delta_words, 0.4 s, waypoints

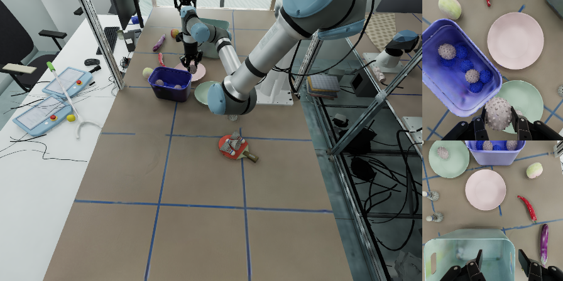R -154 672 1469, 0 100 1, -98 0 22, 70. L -100 785 1070, 0 100 -1, 83 0 56, 47. Camera 988, 1 82 58, 100 -1 0

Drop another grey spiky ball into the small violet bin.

R away 1 tipaway 0 close 1 L left 10 up 10 near 2 ccw 1 close 40
